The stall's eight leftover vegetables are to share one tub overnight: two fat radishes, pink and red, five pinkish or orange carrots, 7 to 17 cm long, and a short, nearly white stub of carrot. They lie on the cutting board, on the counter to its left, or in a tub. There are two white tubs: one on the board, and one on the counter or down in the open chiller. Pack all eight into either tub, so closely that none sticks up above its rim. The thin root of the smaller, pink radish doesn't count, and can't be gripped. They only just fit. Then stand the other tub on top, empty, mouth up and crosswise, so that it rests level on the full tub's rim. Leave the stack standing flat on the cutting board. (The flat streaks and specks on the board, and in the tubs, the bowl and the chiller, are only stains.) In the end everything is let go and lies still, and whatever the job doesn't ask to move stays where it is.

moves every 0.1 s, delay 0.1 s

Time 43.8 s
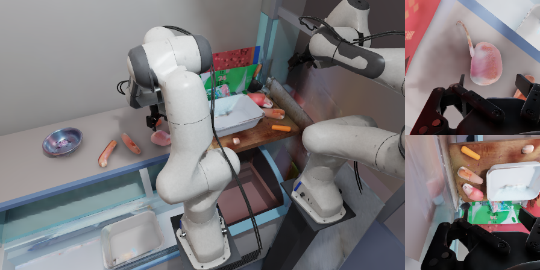C544 R602639491482588543406498466088e637595345 L449719485500600500445501417087e482580400

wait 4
L498514500
L497528500
L496543500500499501500
L495554502
L495555504
L494551505
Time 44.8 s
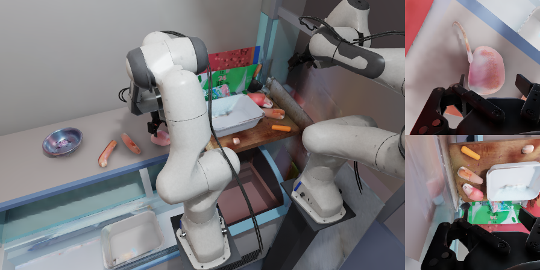C544 R602639491482588543406498466088e637595345 L450729484502600499446500416087e479584405

L494541506
L494532506502501503500
L495522505502501503500
L495515503502501503500
L495510502502502504500
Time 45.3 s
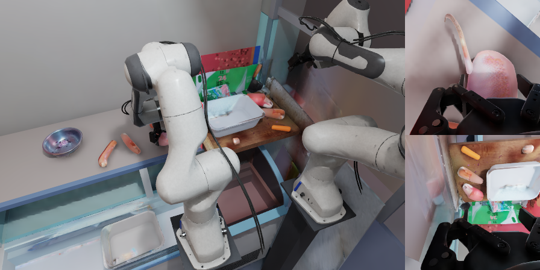C544 R602639491482588543406498466088e637595345 L450743484503600499447501415087e475592413

L495507502502502504500
L495505503502502504500
L495503503502502504500
L495500503502502504460
L495498503502502504460
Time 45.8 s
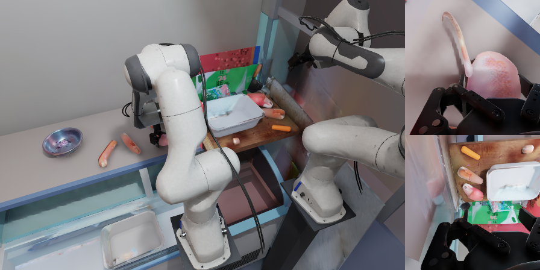C544 R602639491482588543406498466088e637595345 L450746484503600499447501415085e474593414

L495497502501502504460
L496498502501502504460
L496498502501502504460
L496498502501502504460
L496498502501502504490
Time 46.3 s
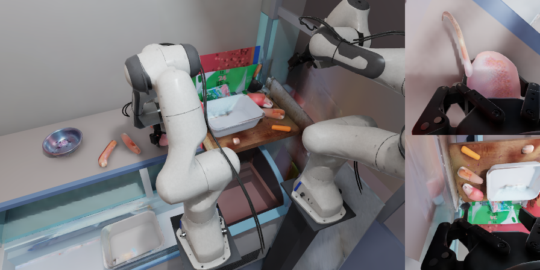C544 R602639491482588543406498466088e637595345 L449746484503600499447501415079e474593414

L496498502501502504490
L496498502502501503490
L496498502
L496498502
L497498501
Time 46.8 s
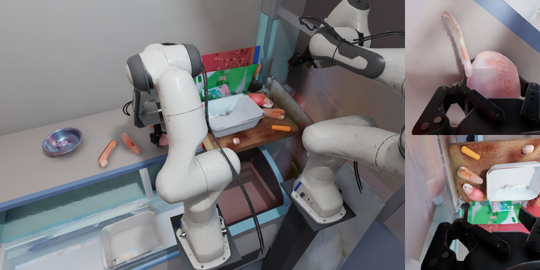C544 R602639491482588543406498466088e637595345 L449745484501600499446500416079e475593415

L499498499
L501498498
L502498498
L502498498
L501498499
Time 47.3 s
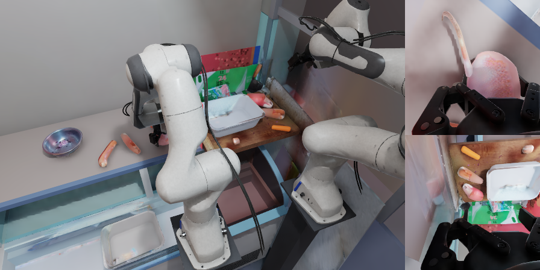C544 R602639491482588543406498466088e637595345 L448746485500600500446500416079e475593415

L501486499
L501473499
L501453498
L502437497
L504420494
L505409493
L507404492
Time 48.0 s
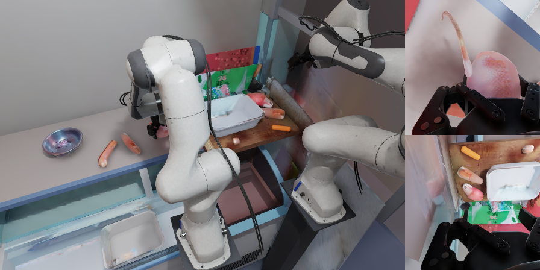C544 R602639491482588543406498466088e637595345 L447730487498600502445500416079e479585407

L510403491498500498490
L515405493498500497490
L519408496498501497490
L525410502498501497490
L528411508498501497490
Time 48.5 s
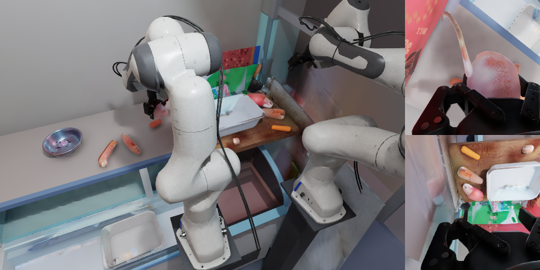C544 R602639491482588543406498466088e637595345 L448696486496600501445499417079e488573389

L534413513498502497490
L537415516498502497490
L549426523497503497490
L559437528496504497490
L570458535496505497490
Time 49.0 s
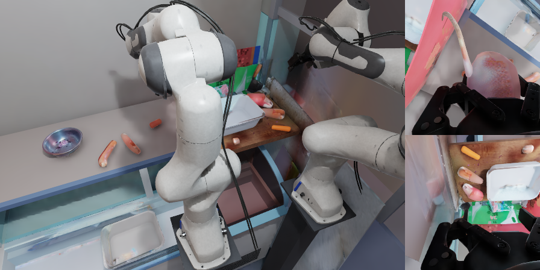C544 R602639491482588543406498466088e637595345 L460666490495600500443497418079e495570379

L576475540495505498490
L578489544494506499490
L577497547494506500490
L575501549494506500490
L574501550494506500490
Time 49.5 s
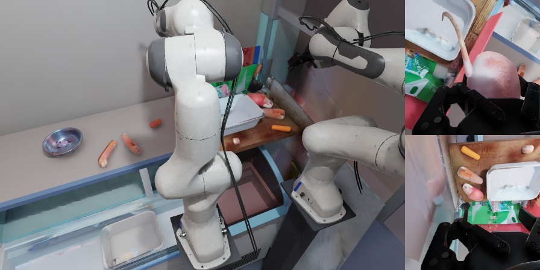C544 R602639491482588543406498466088e637595345 L489657502494600498437495422079e498571385

L573507549493506501490
L571513549493506501490
L558535542494504500490
L544556535495503500490
L524573525495502499490
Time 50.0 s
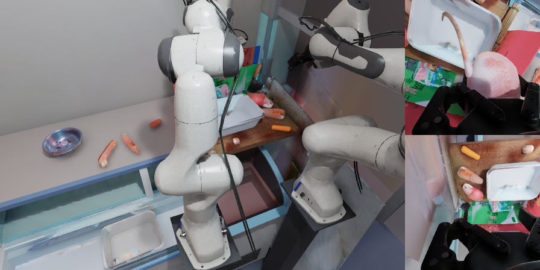C544 R602639491482588543406498466088e637595345 L513661515491599495432490427079e501578401

L512582521497501499490
L506577517
L503571512
L503555509
L503543507
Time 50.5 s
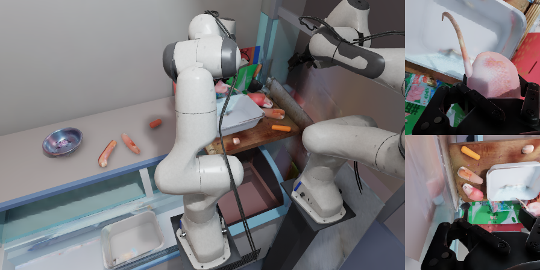C544 R602639491482588543406498466088e637595345 L520692520491599491432487428079e501587415

L503524506
L502511505
L501502505
L501499505
L500499505
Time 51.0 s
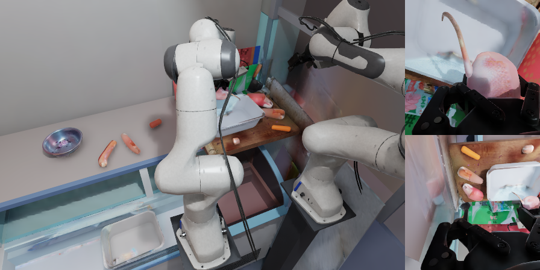C544 R602639491482588543406498466088e637595345 L520700521491599491432487428079e501590418

L500499504
L500499504
L501499504
L501499503
L501500502
hold
L500502501
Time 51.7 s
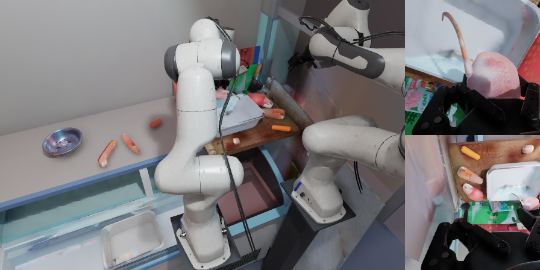C544 R602639491482588543406498466088e637595345 L520699522491599492432488428079e502591418

L500502500
L499512497497501502490
L498521493494500504490
L496537486492500506490
L495548481491499508490
L496558484493498507490
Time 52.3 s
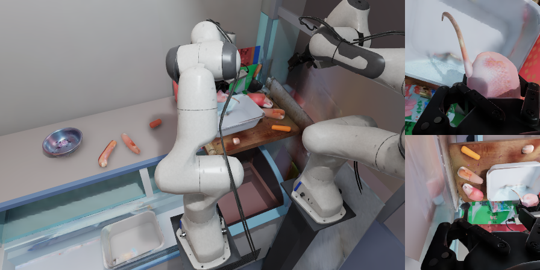C544 R602639491482588543406498466088e637595345 L520706520488599488431483429079e502593421

L497563488495498505490
L497559495498498503490
L498553500
L498541502
L499530503
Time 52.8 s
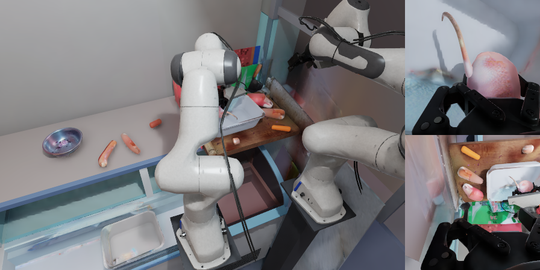C544 R602639491482588543406498466088e637595345 L519728515484597481433475430079e504602428

L499519500
L499512497
L499506497
L499503497
L499501497501499501514
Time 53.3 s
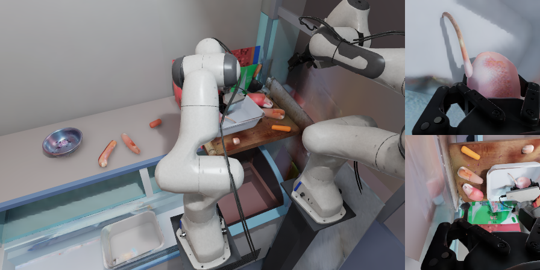C544 R602639491482588543406498466088e637595345 L519735515484597481433475430079e504606431

L499500497501499501508
L499500497501499500508
L499500496
L500500496
L500500495
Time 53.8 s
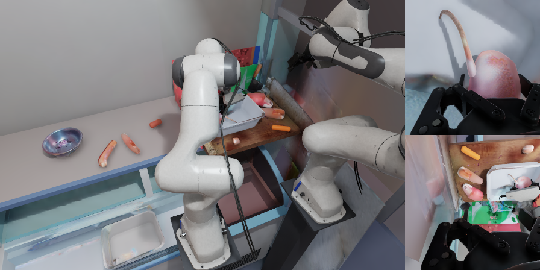C544 R602639491482588543406498466088e637595345 L518736516483597482434476429087e504606430

L500500495
L500499496
L500499498
hold
hold
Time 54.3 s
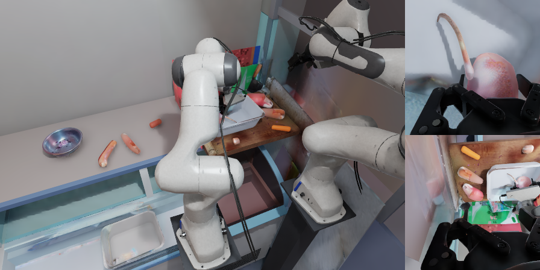C544 R602639491482588543406498466088e637595346 L518736515483597482434476429087e504605430

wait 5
R497513512498497498500 L503488502
R494525523496493496500 L505476504
R491542538494489493500 L507455507
R489553549492485491500 L508439507
R488561557490483490500 L506423505
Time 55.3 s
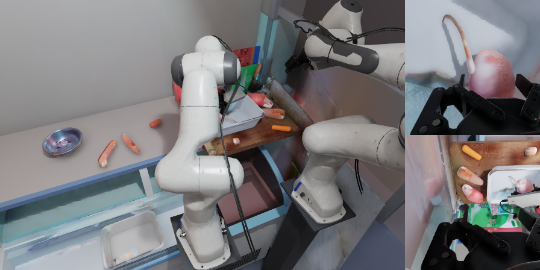C544 R600646496483590540408500461088e636589353 L519730516484597484433477429087e504602428

R488562563490482489500 L504414502
R488561566490482488500 L501410499498502499473
R488560569491481486500 L498410497497503499473
R489560569492481486500 L496412496497505499476
R489561570493481485500 L495413496497505498487
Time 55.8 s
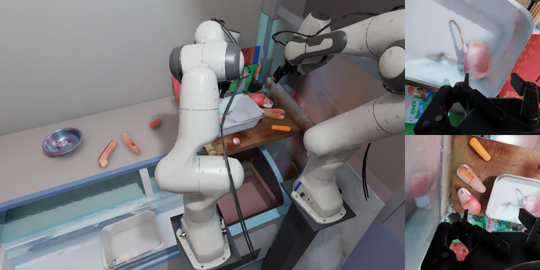C544 R595668514488595528418506443088e630571386 L519698518482597485434477429069e505592419

R490561570494481485500 L489416497498509497500
R490562570495480485500 L483418498498513496500
R490561569496480485500 L464432499498523495500
R490560568497481485500 L448445500499532494500
R491554563498482486500 L433468501499540493500
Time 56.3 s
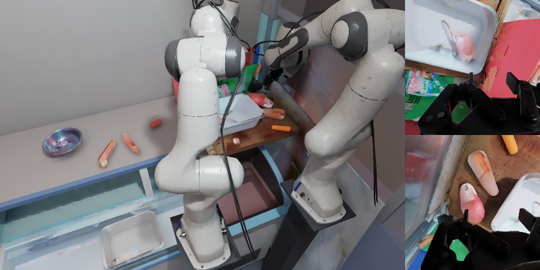C544 R590690534499598519435514425088e615570421 L511668519481598490423478440061e503583409

R491549558498484487500 L424485500499545492500
R493539548499486490500 L422498500499548491500
R494530541500488492500 L422503500499550491500
R496518529500492494500 L423504501499550491500
R498508519501494496500 L424503502499550490500
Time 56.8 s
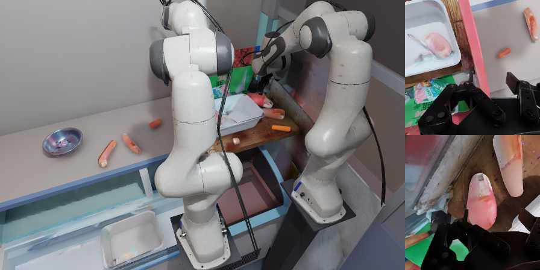C544 R587707550508598517450519415088e603579442 L480662520485599498402485491061e494579402

R498501511501496498500 L427513504499549491500
R499497507501497499500 L429523505498547491500
R499496504 L443546508498540492500
R500497504 L456564511498533493500
R500498502 L470580513499526494500
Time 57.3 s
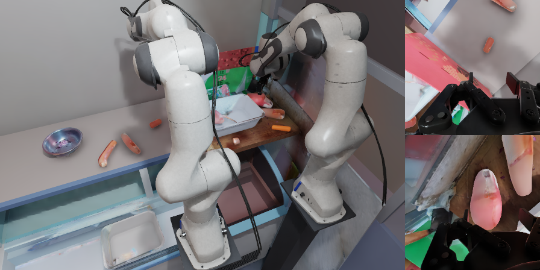C544 R587709553510598518453520414088e602581446 L451668518493600501411493545061e485580402

L479587513499520495500
L483588511499517495500
L483586510499515496500
L482577509499513497500
L482570508499512498500
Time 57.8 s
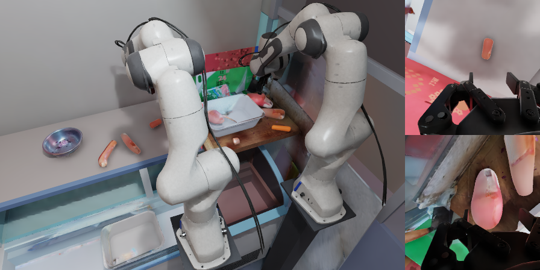C544 R586708554510598518454521413088e602581446 L442698519499600501423498564061e477589411

L484556508499510499500
L485545508499509500500
L488527509500507500500
L490514510500505501500
L492506509500504501500
